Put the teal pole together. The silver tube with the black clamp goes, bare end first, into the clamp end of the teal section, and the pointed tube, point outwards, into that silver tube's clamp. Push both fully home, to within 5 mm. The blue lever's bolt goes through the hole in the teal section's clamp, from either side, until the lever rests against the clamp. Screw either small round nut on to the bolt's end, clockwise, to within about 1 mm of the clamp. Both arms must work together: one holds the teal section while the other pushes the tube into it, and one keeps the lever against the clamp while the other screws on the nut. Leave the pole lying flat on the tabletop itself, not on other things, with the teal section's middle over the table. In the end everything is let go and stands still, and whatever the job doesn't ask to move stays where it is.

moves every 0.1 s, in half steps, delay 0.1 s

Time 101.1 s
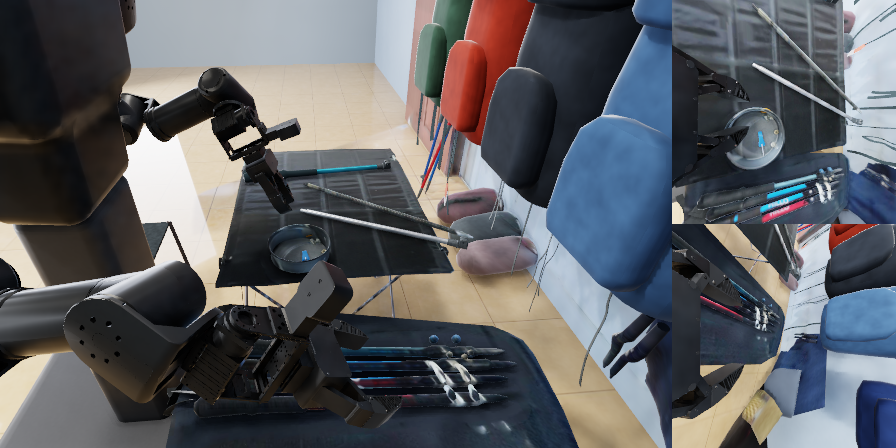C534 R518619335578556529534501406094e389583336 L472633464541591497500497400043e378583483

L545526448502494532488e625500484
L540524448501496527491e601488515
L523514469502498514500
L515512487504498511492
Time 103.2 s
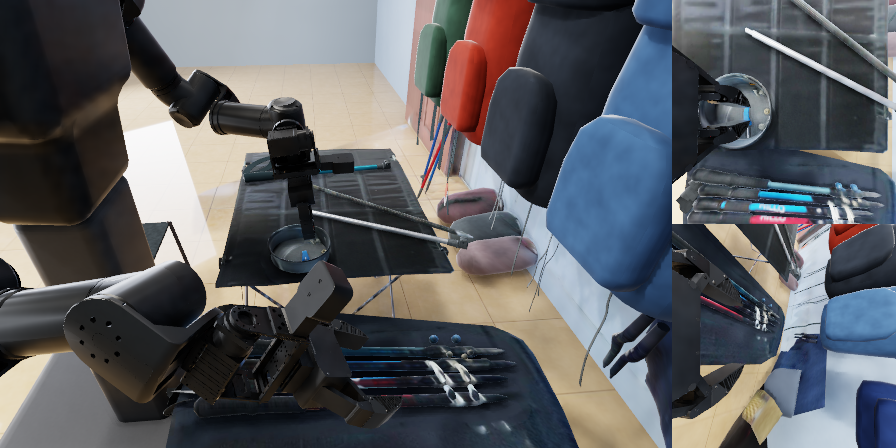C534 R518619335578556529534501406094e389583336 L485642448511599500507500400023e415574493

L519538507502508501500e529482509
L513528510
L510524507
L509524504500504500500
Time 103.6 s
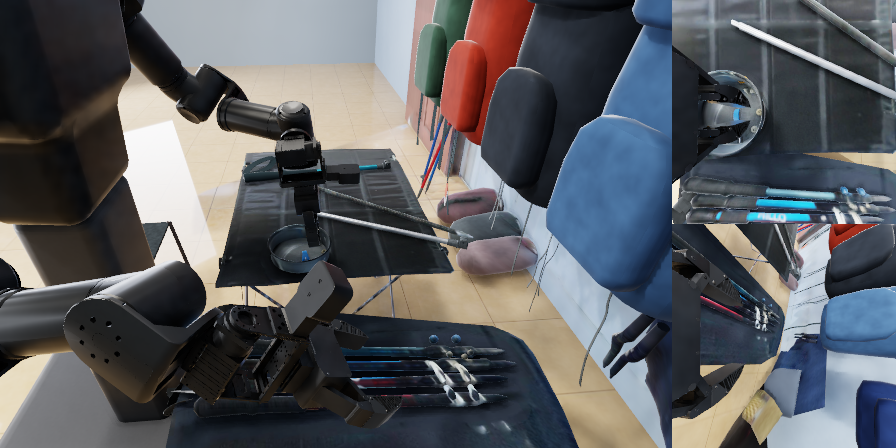C534 R518619335578556529534501406094e389583336 L488648449510599500503500400023e420572493

L506520501
L506516501
L504512500
L503510499
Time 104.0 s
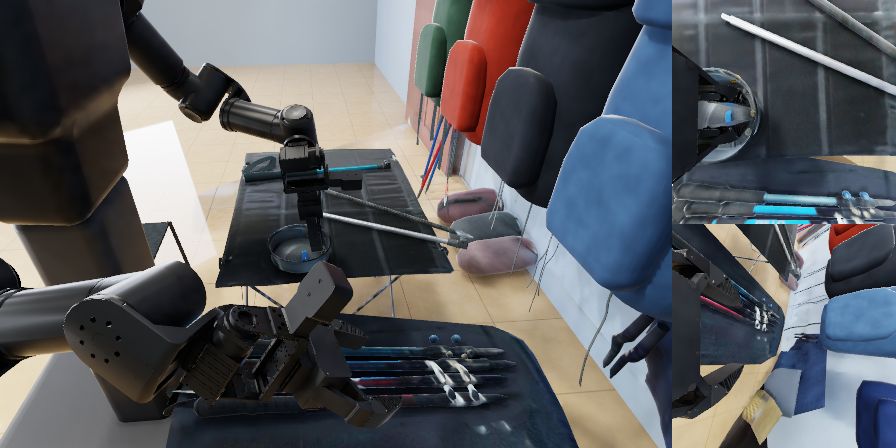C534 R518619335578556529534501406094e389583336 L489652449510599500502500400023e421571493

L503512499
L504514497
L503510499
L501506498
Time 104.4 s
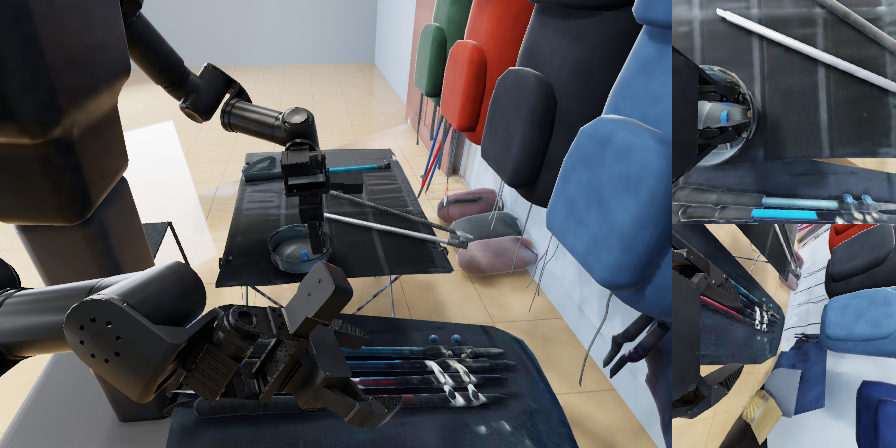C534 R518619335578556529534501406094e389583336 L490655450510599500502500400023e422571492

L501506498
L501504498
hold
L501500498500500500494
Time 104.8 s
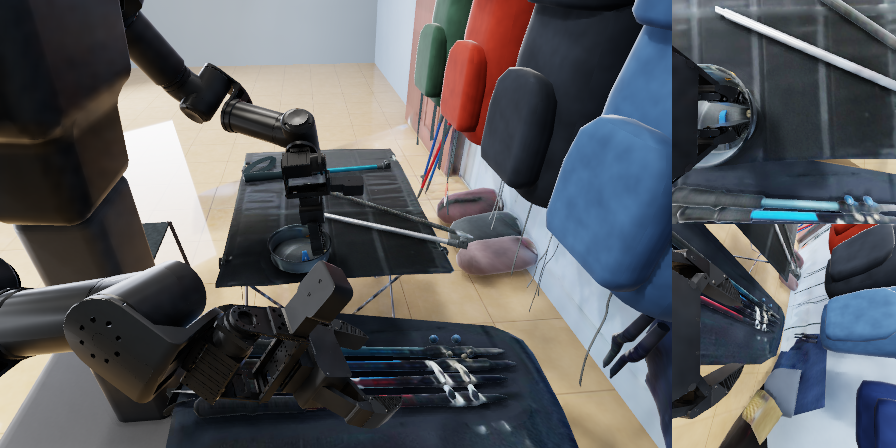C534 R518619335578556529534501406094e389583336 L490655449510599500502500400023e422571492

L501500498500500500494
L500500500500500500489
L500500500500500500490
L500500500500500500491
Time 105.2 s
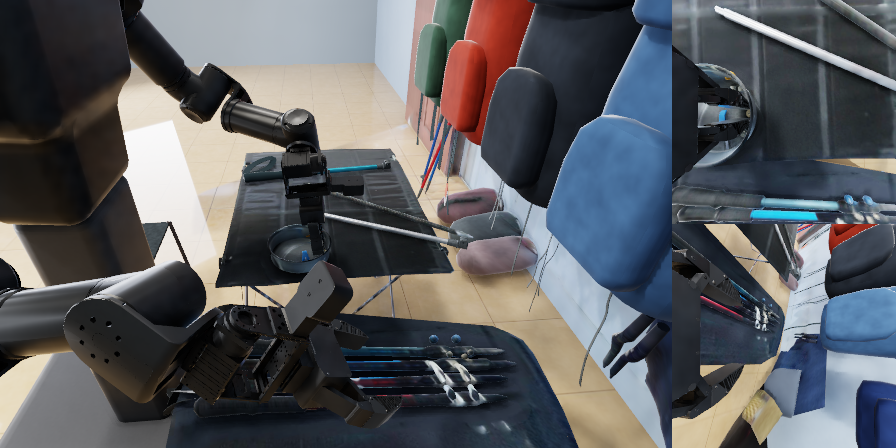C534 R518619335578556529534501406094e389583336 L490655449510599500502500400015e422571491

L500500500500500500493
L500500500500500500495
L500500500500500500495
L500500500500502500504
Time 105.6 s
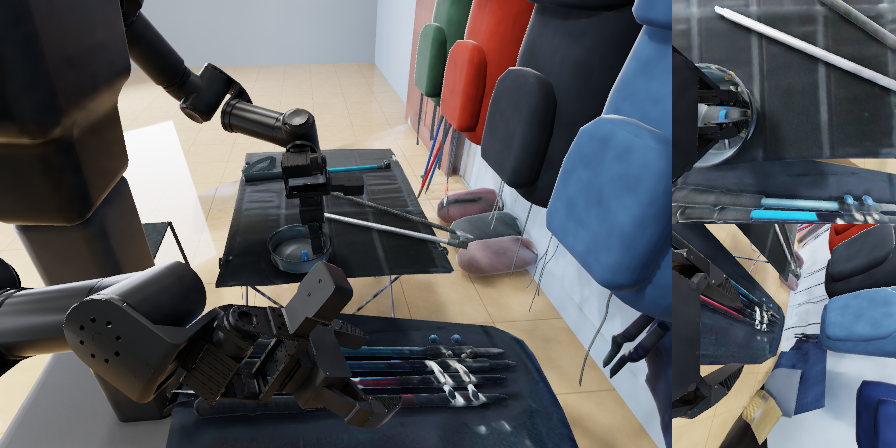C534 R518619335578556529534501406094e389583336 L490655449510599500502500400013e422571491

hold
hold
hold
L496494500500500500490
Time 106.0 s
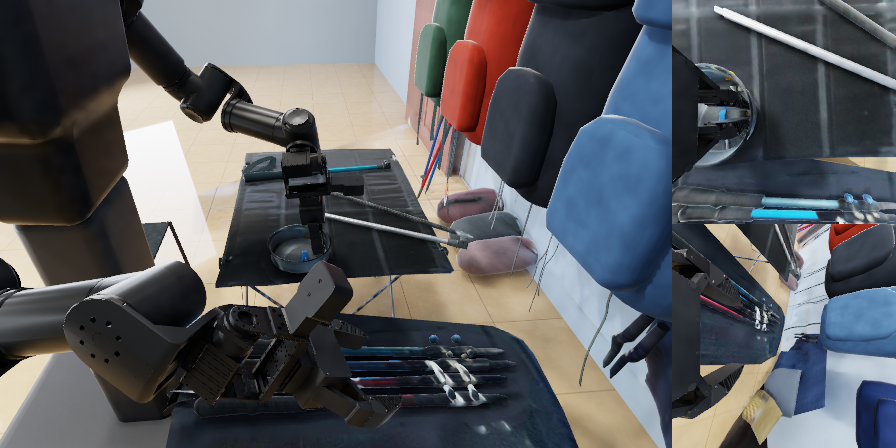C534 R518619335578556529534501406094e389583336 L490655449510599500501500400013e422571492

L491484500
L478468494
L468454487
L452450471
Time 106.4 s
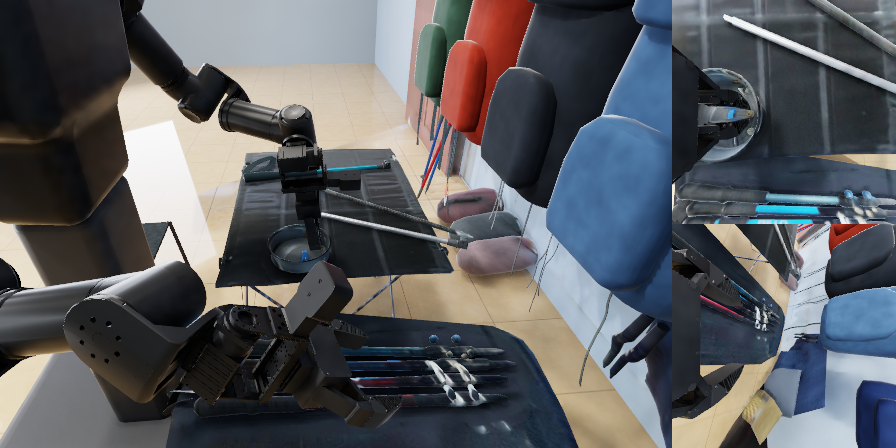C534 R518619335578556529534501406094e389583336 L487650449510599500501500400013e420572493

L441450461
L434468458
L435484460e467502522
L439492465e478496527
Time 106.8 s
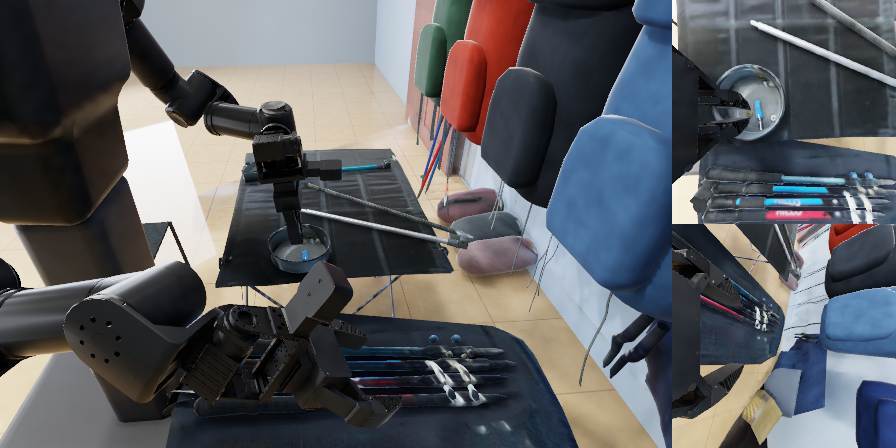C534 R518619335578556529534501406094e389583336 L478642442511599500501500400013e413575494

L438498466
L436504463
L438508466
L446520470e484498510
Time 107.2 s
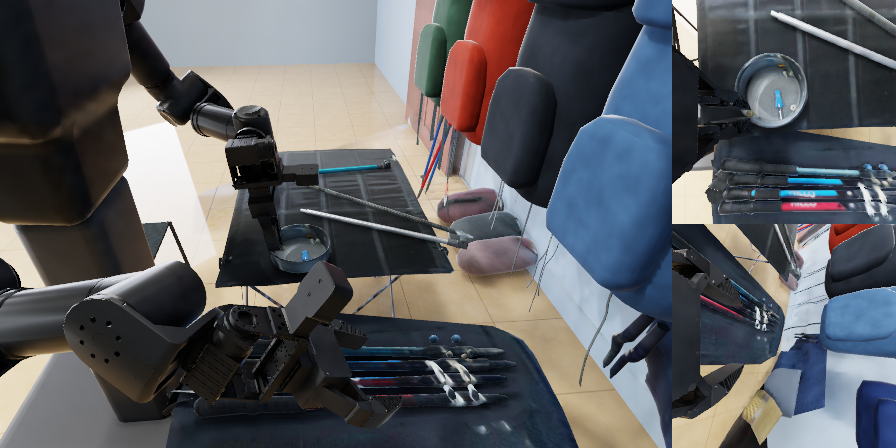C534 R518619335578556529534501406094e389583336 L464642435511599500501500400013e406575497

L452530475e490498511
L465526486
L478526490
L487530494
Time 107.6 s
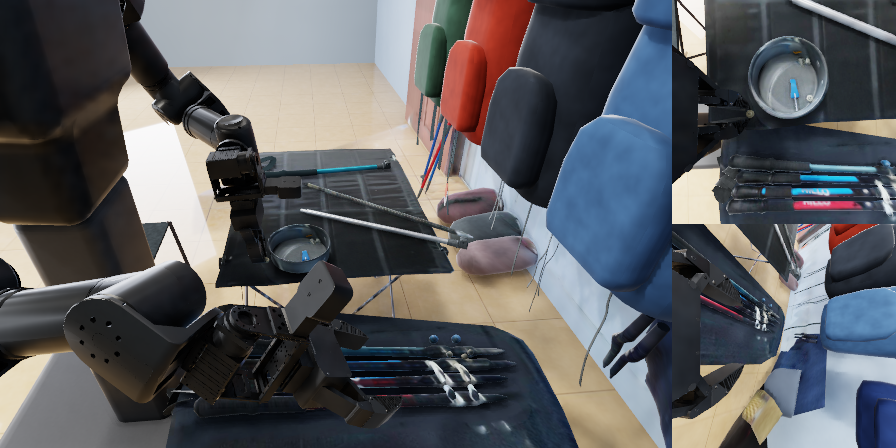C534 R518619335578556529534501406094e389583336 L457646430511599500501500400013e404576498

L487530494
L489524495e508496506
L493516497e514492509
L497512501
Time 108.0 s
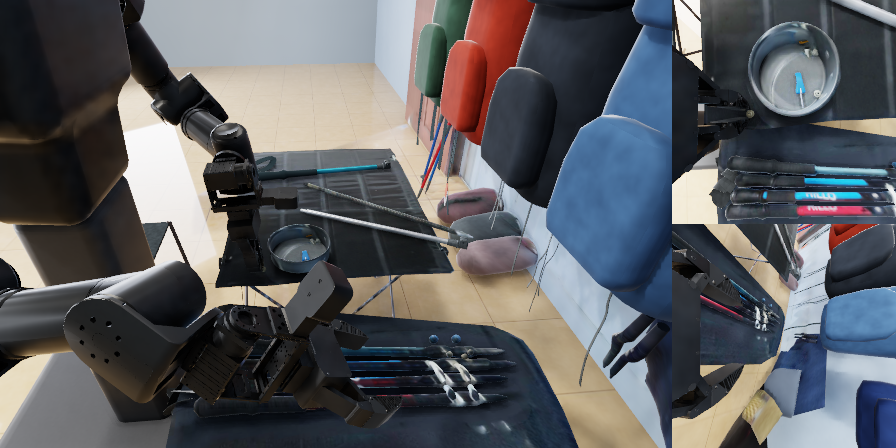C534 R518619335578556529534501406094e389583336 L455652429510599500501500400013e404576498

L498512499
L497514501
L498512499
L496508498
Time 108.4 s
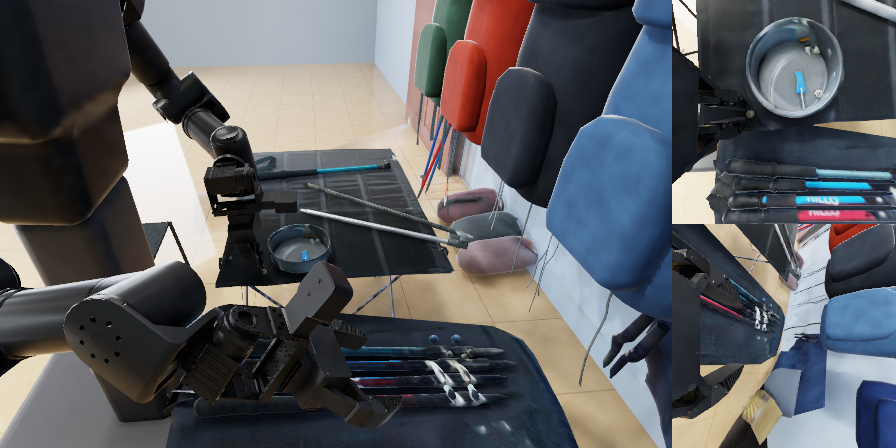C534 R518619335578556529534501406094e389583336 L455654429511599500501500400013e405576498

L496508498e511494505
L497508496e513494506
L501504503
hold
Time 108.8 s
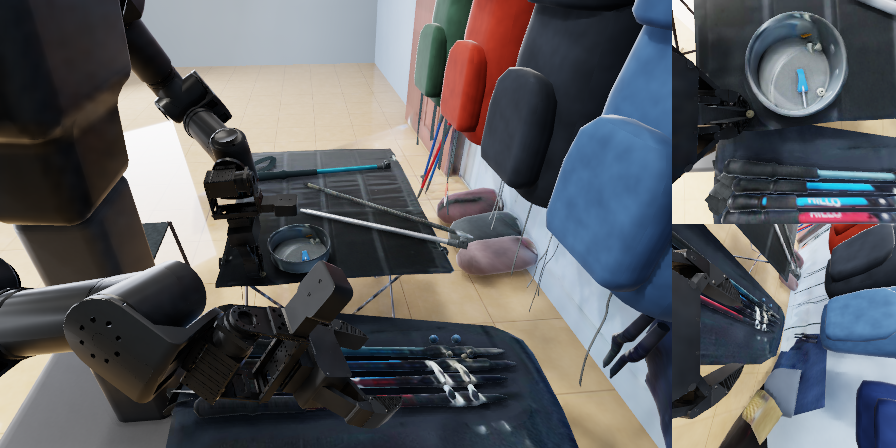C534 R518619335578556529534501406094e389583336 L454656429510599500501500400013e406575498

L499500502500498500514
L497500501500500500512
L497500501500500500509
hold
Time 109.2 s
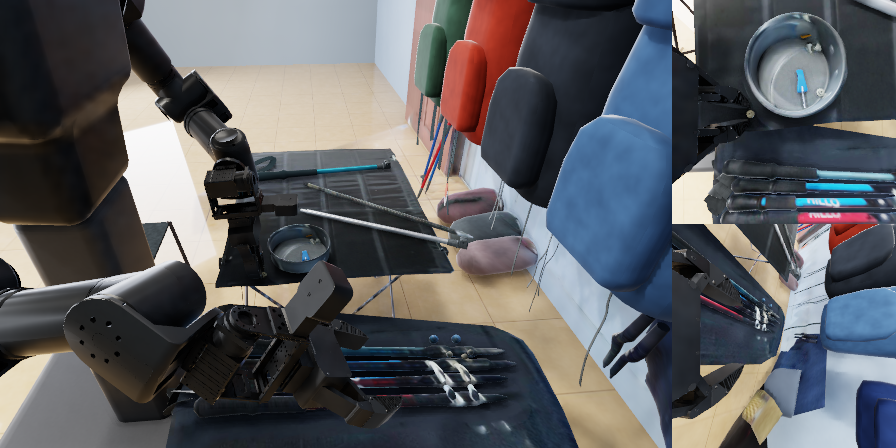C534 R518619335578556529534501406094e389583336 L455656429511599500501500400022e406575499

hold
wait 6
L500488500
L500476500
L505458503
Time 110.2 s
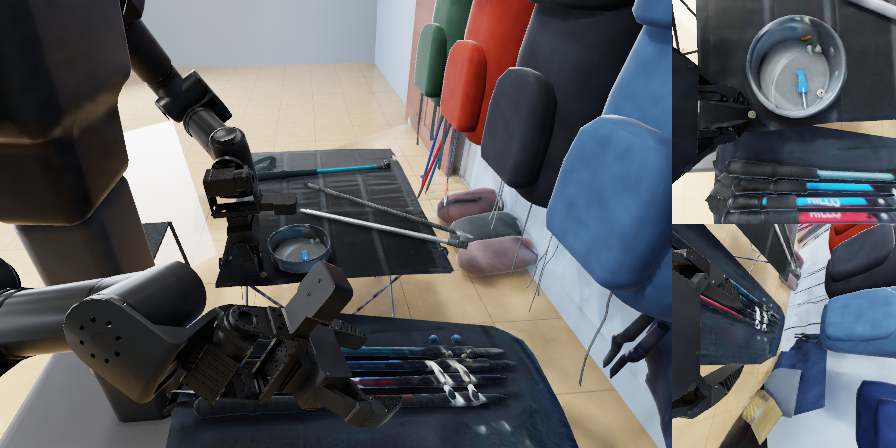C534 R518619335578556529534501406094e389583336 L454654429511599500501500400023e406574499

L510444507500502500500
L529440523499506497500
L541442535498508495500e535460543
L552460549499508493500e538452547
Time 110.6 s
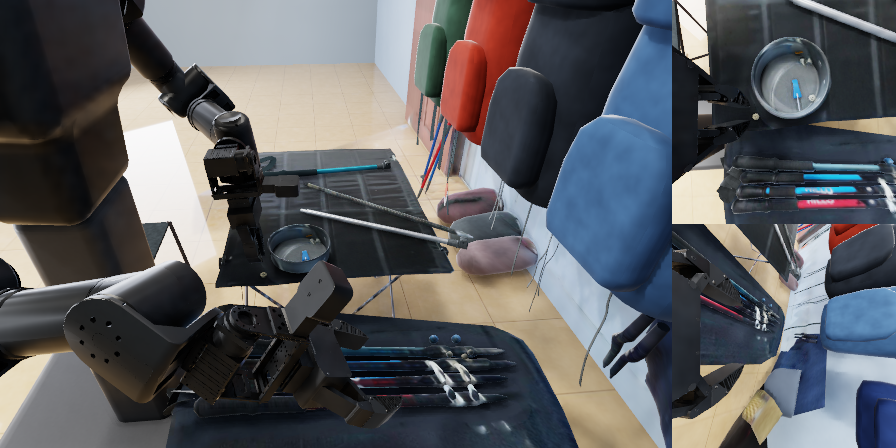C534 R518619335578556529534501406094e389583336 L457644432510599499499499400023e408571503

L554474550499512493500
L548484547500510496500
L552488549500510496506
L553490552500510496506
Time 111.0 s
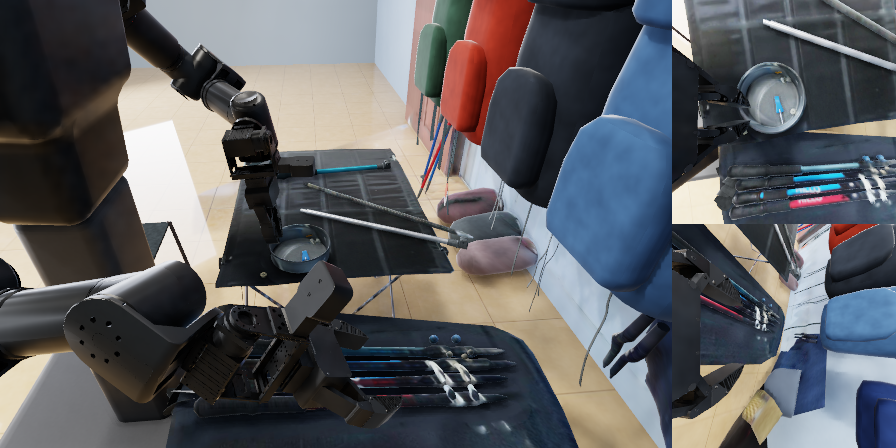C534 R518619335578556529534501406094e389583336 L465639441514599498492499400023e413564510

L555490557501510494505
L556488555501510494500
L556488555500510496500
L558488556498510495500
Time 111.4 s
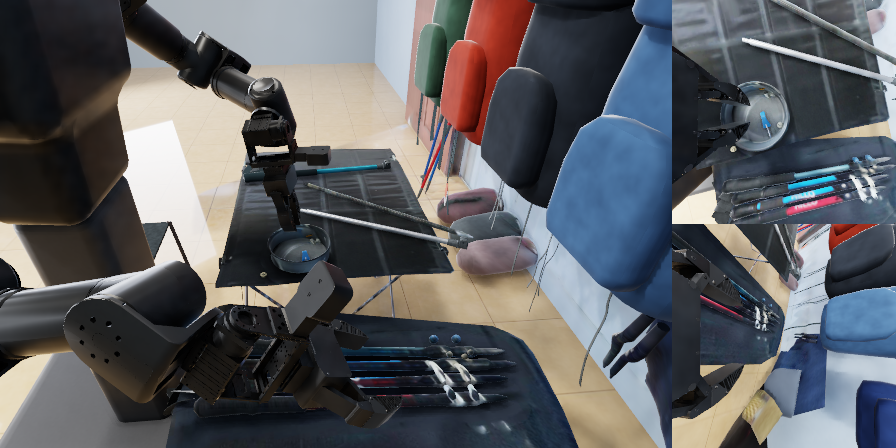C534 R518619335578556529534501406094e389583336 L476637452517598495482498402029e417557515

L557490558499510493500
L555488557501510494500
L554488554500510496500
L557490553500508496506
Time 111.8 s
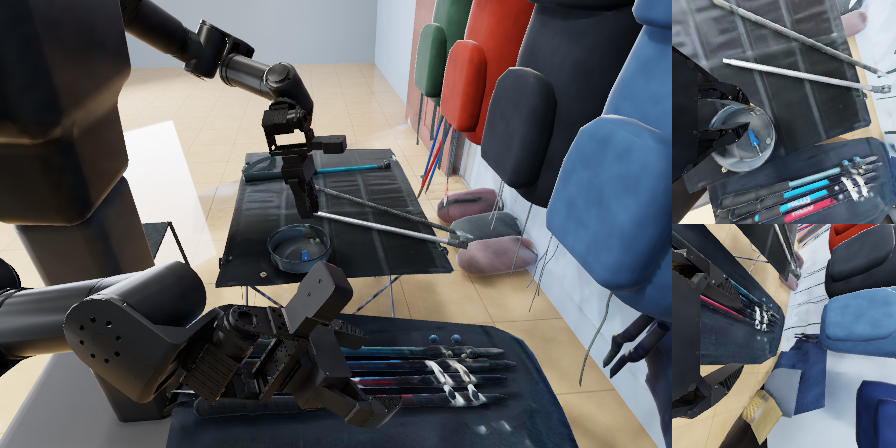C534 R518619335578556529534501406094e389583336 L485636462520598493475498403029e420553518

L556492555500508496506
L554492554500510496500
L553496556500510496500
L551498555500510496500
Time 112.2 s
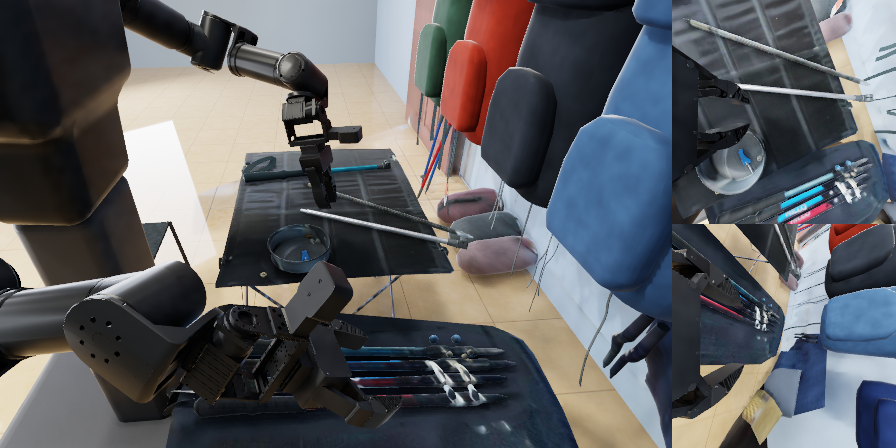C534 R518619335578556529534501406094e389583336 L498635473522597490466498406035e424547519

L549500554500510496500
L549504554500510496500
L551506555500510496500
L549506554500510496500
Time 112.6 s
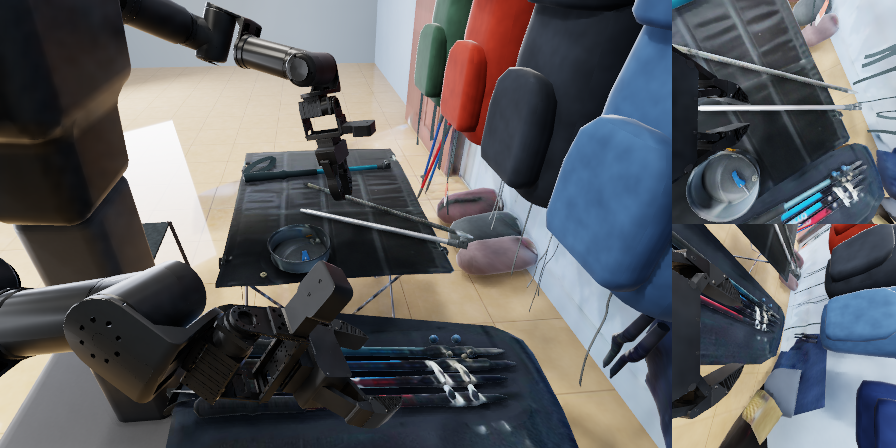C534 R518619335578556529534501406094e389583336 L508636484525596487458498409035e427543519

L551506551500510496500
L549508550500510496500
L545508546500508496500e518500486
L529506532e510504487
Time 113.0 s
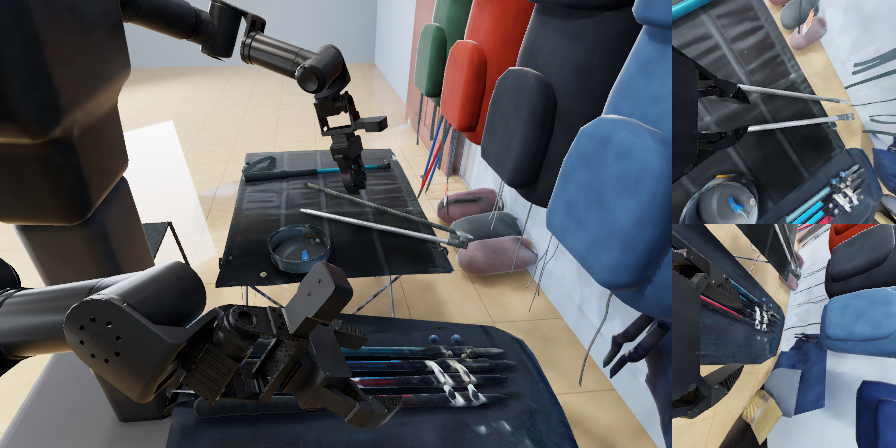C534 R518619335578556529534501406094e389583336 L517637494527595484452499412035e431541517

L523504522499504497500
L524504520499506497500
L522504524
L519502516499504497500
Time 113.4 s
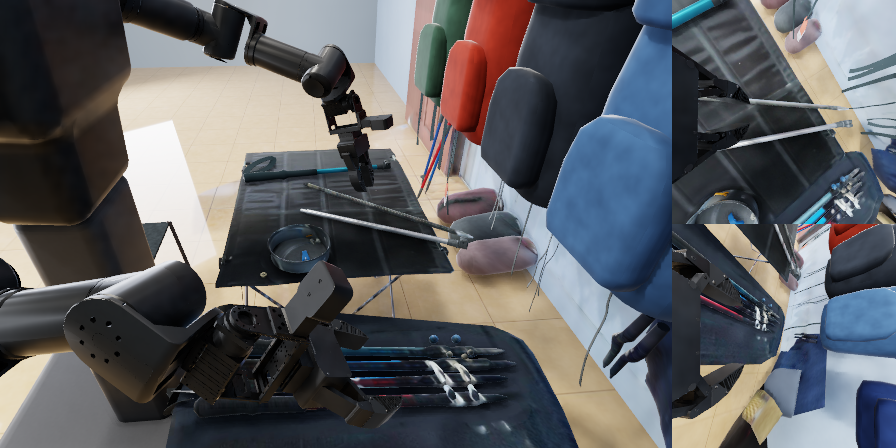C534 R518619335578556529534501406094e389583336 L523639500528594483448500414035e433541515

L516502514
L510502511
L510500507
L513500506500502500500
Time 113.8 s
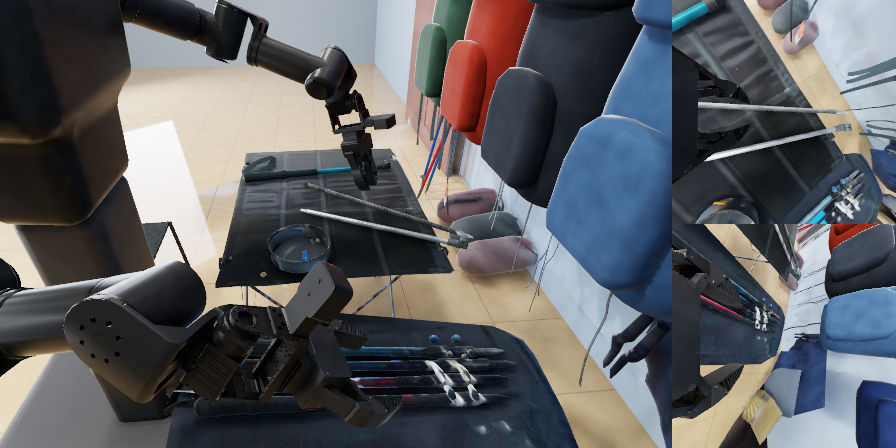C534 R518619335578556529534501406094e389583336 L525639503528594482447500415035e435541513

L512500508
L512500508501502498500
L510500507
L505500503
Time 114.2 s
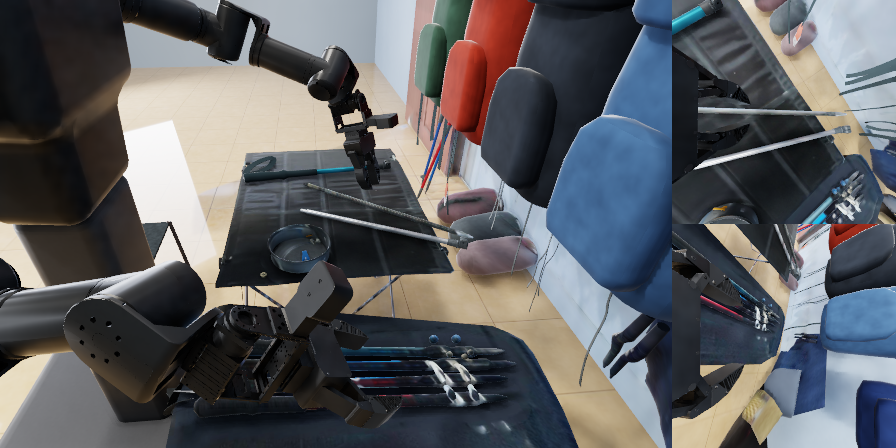C534 R518619335578556529534501406094e389583336 L527639505529594482446500416035e436541512

hold
hold
L502498496
hold
hold
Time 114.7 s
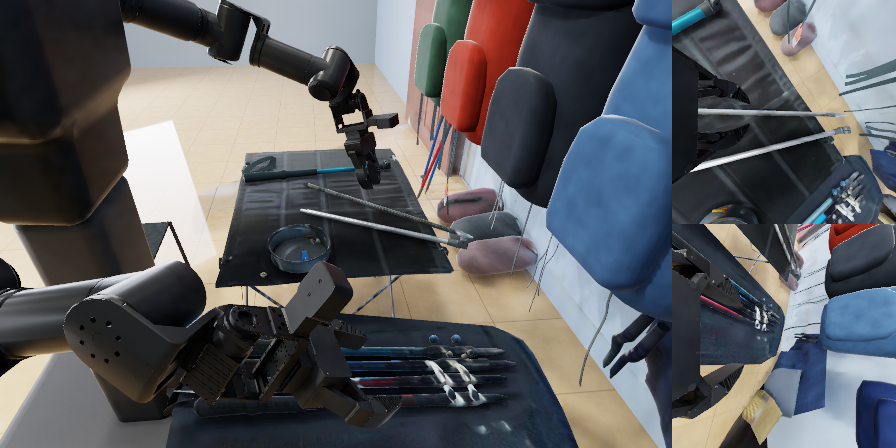C534 R518619335578556529534501406094e389583336 L527639505529594482446500416035e437541512

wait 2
L503510499
L504522500
L504540497
L501548498
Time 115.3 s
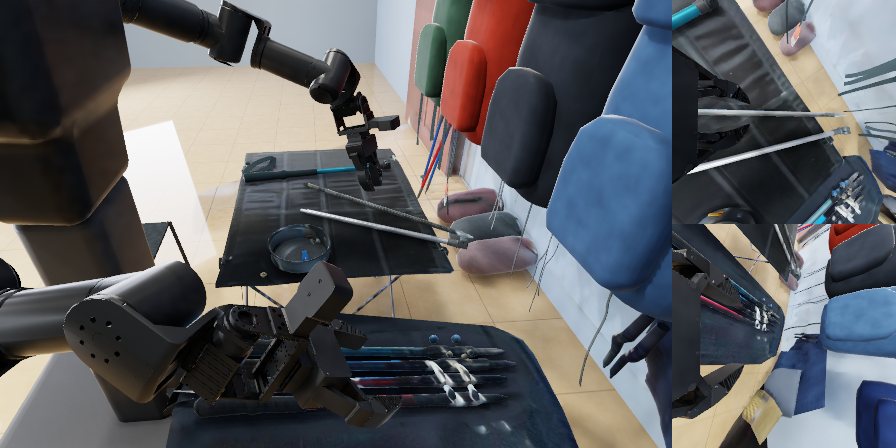C534 R518619335578556529534501406094e389583336 L529642505530594482445501416035e438542509

L498544499
L496528503
L496522503
L500522500
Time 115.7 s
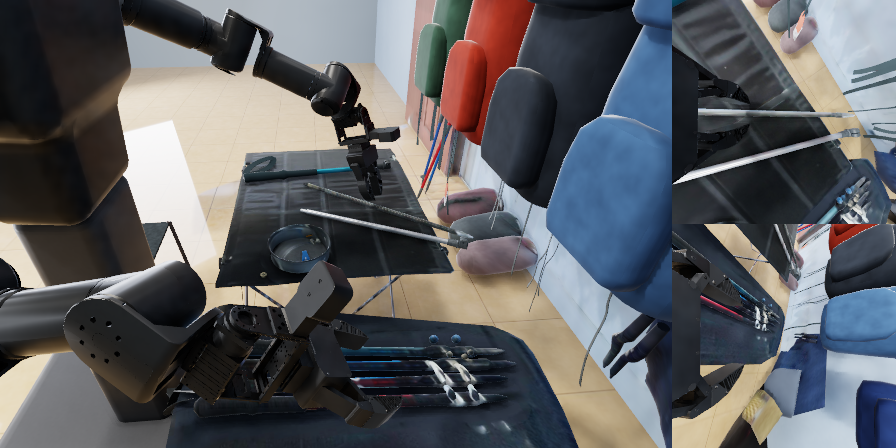C534 R518619335578556529534501406094e389583336 L529649504529594482446501416035e441546503

L498524499
L496520500
L495518502
L497514501
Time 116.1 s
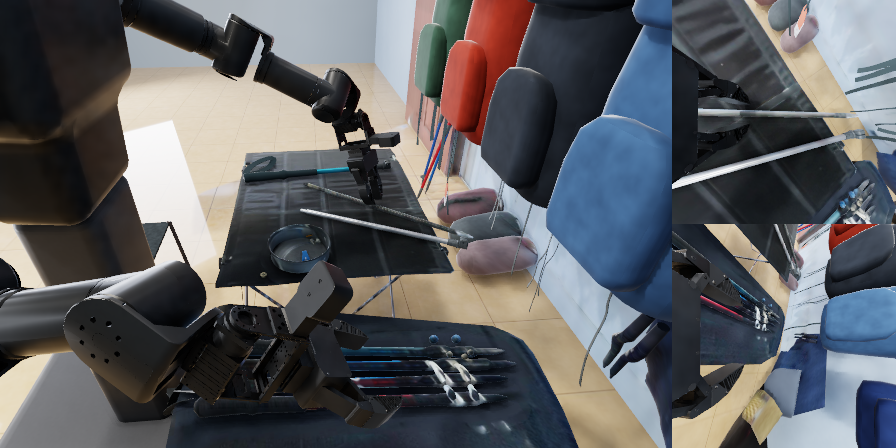C534 R518619335578556529534501406094e389583336 L530652504529594482446501416035e442548499

L497514501
L497516501
L496514500
L495508502499500502465
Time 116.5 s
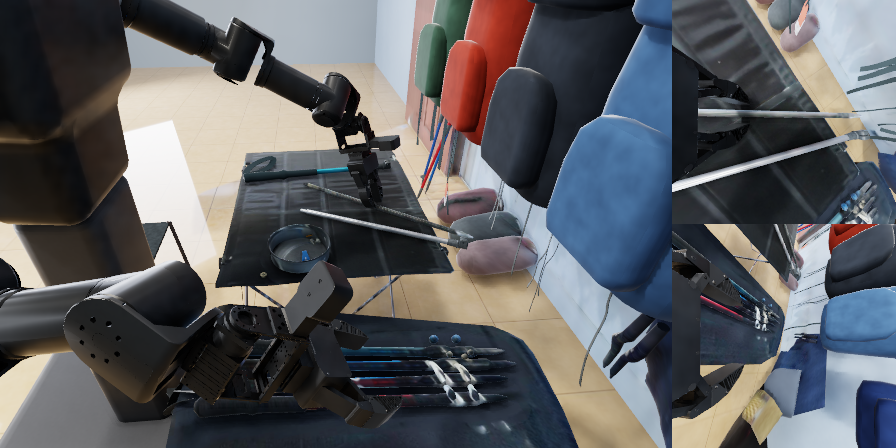C534 R518619335578556529534501406094e389583336 L530654504529594482446501416035e444549495

L496504503499502502465
L497502501500500500475
L500500500500500500490e497502507
L498500499500500500489
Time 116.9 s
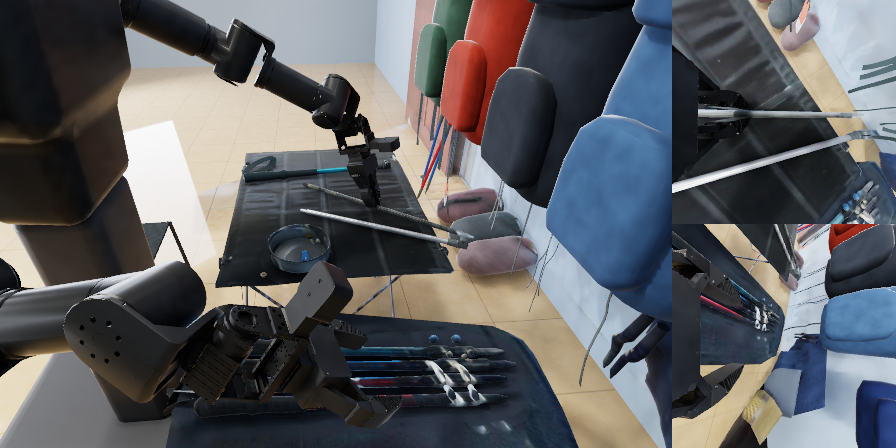C534 R518619335578556529534501406094e389583336 L529655505529594482445500416012e444549494

L499502497498498499489
hold
hold
hold
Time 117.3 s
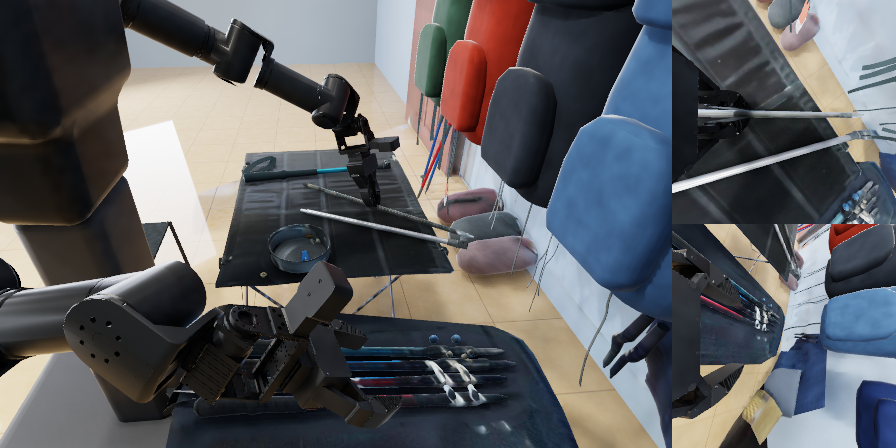C534 R518619335578556529534501406094e389583336 L529655504529594481445500416012e444549494

hold
R500500504497498496500 L498488499
R499500511494498495500 L498474499
R499504521486494491495 L498452490500504500490
R500500533483490485495e471488462 L498436477500508500490
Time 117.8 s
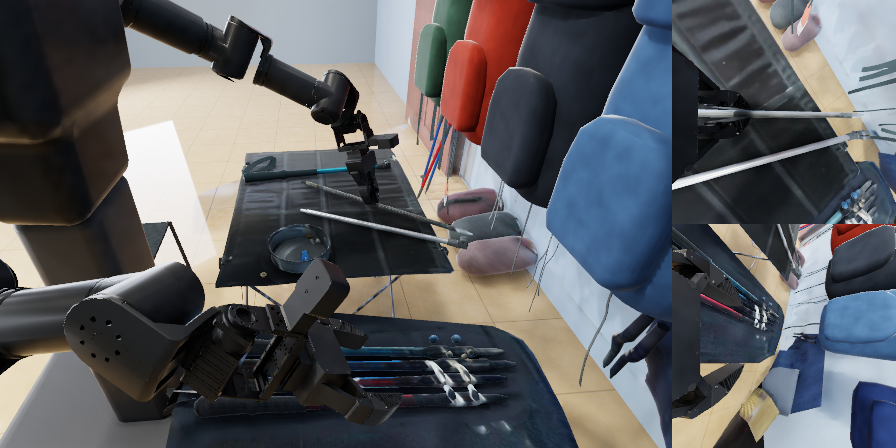C534 R519618336579554528535496407094e387583335 L528652505528594481446500416012e441548500

R498500537481490484492e471484449 L496432463501510498490
R494506535478490485493 L489440453499512497490
R496504536482490487500 L486450454499512497490
R497506530484492488494e489488468 L484460450501514498490
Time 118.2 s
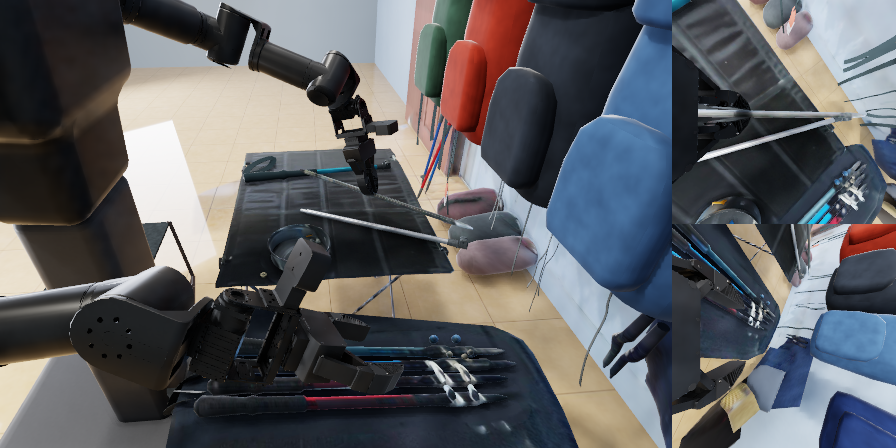C534 R519617342584548525540478411087e383581330 L526640498527594480441500420012e436543511

R498504528484492488495e492486461 L480464440500516500490
R496506531484490488500 L475466435498518499490
R496506522488494492500 L486478460501512498490
R495508520488494492495 L483480461501510498490
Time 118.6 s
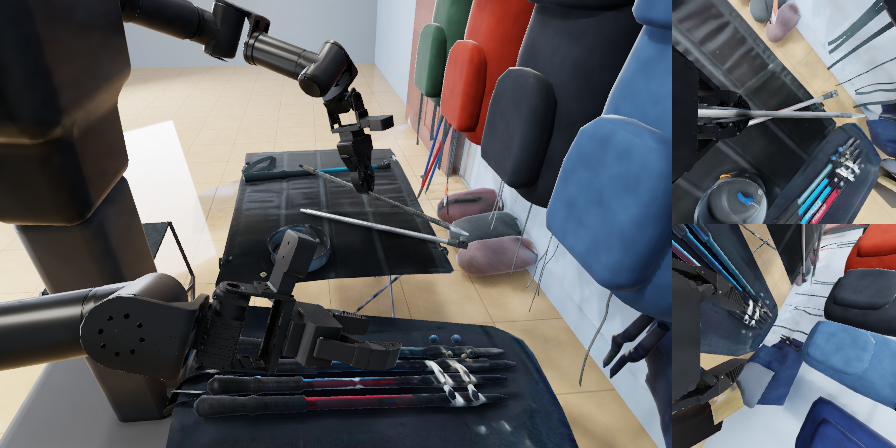C534 R520617347587542525541464416082e381579325 L521634487525594476432500426012e433540516

R500502524484492488495e501492479 L477474449500514500490e490502506
R497504530484492488500e505492476 L474468437500516500490e494502504
R497504521488494492500 L483480457500510500490
R496506522488494492495 L483480457500512500490
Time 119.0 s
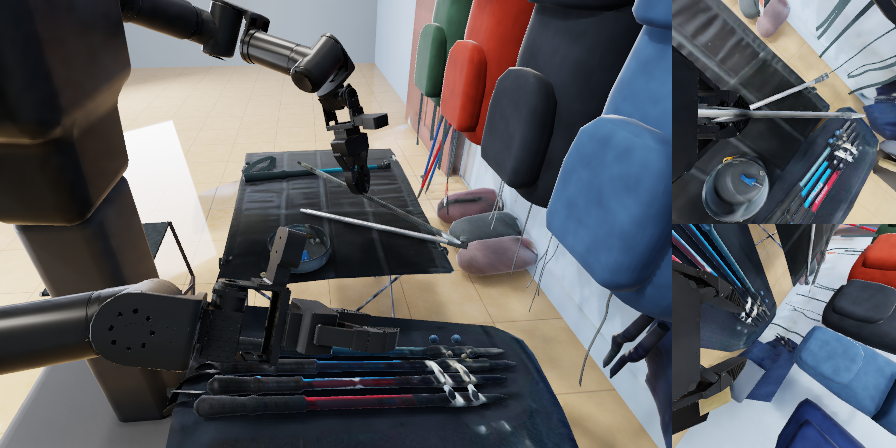C534 R520616351589538524541453422078e381578322 L517629478523594475427500432012e432540517

R500504524485492489495 L477474449500514500490
R499504530484492488500 L475468435499518497490
R500502518489494490500 L484480459501512498490
R500502522489494490495 L483480461500510500490
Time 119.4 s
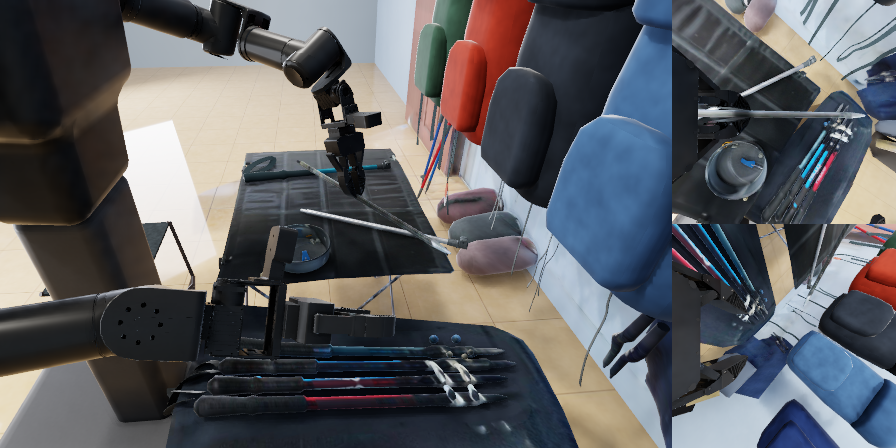C534 R520617356591533525540441430073e382578321 L512624467521594472420500440012e432539517

R502500523484494488495 L478474448500514500490
R500500533484492488500 L476468433501518498490
R500502520488494492500 L484478455501512498490
R500502524485492489495 L483478457500510500490
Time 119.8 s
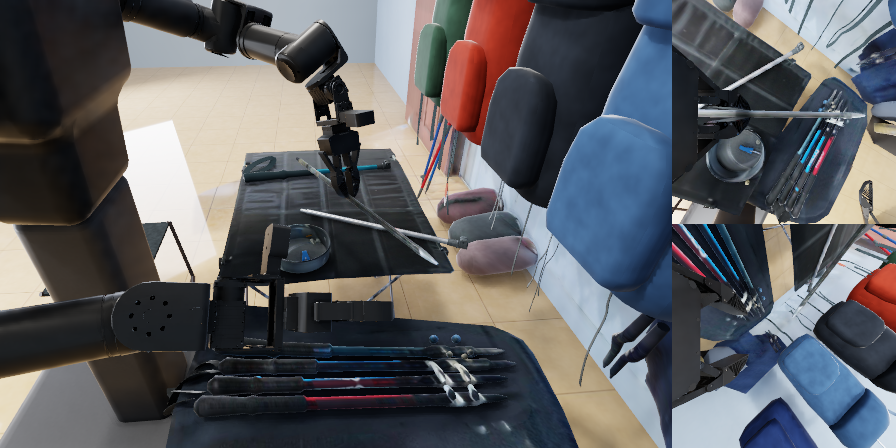C534 R520616361593528526538431438069e384578321 L508620457518594471415500447012e434538516

R502498534478490481495 L478474448500514500490
R499502530484492488500 L486476451499512497490
R499504530482492487493 L489486468501508498490e506506492
R502498538475488479494 L490488475500508500490
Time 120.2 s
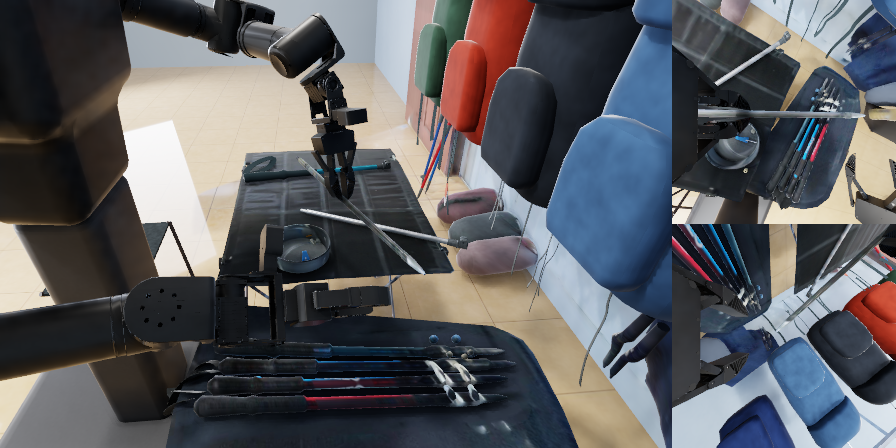C534 R520616367594521528533420450064e386578320 L504616449516594470411500454012e436538515

R499502548473486478491 L492492479
R501502545473488478494 L501496494
R500502547475486479492
R502500547475486479494
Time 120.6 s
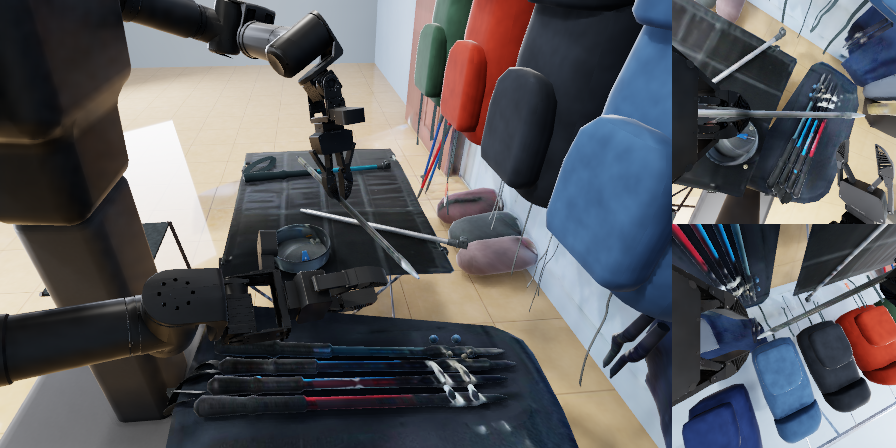C534 R520615374594512532523408467056e389578320 L503615446514594469410499456012e436538514

R501502527484492488500
R500502522487494490493
R501500525483494485494
R502502528484494488500
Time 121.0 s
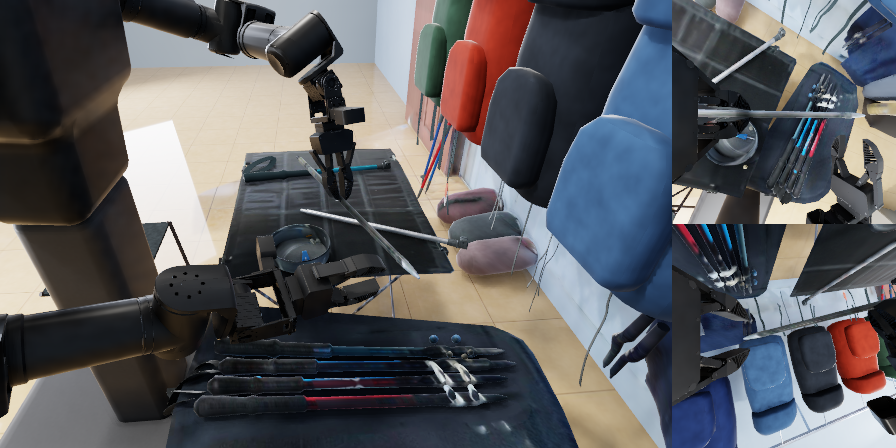C534 R520614382592505538512402484049e394579321 L503615446515594469410500456012e436538514

R500502518492496494500
R500500513492496494500
R500500513491496491500
R500500513491496491500
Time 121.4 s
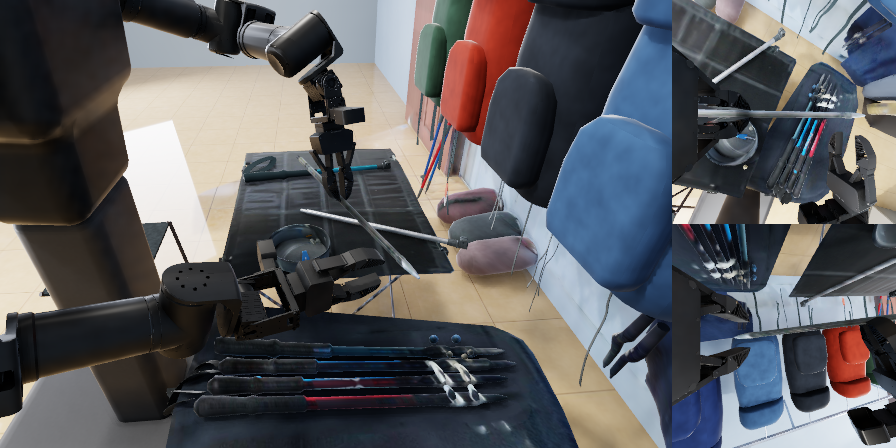C534 R520614385591503540507401491046e396579322 L503615446515594469410500456012e436538514

R500502513492496494500 Le504488502
R501502512495498496500 Le504488502
R502500510494498495495 L502500505
R500500513492496494495 L500500504
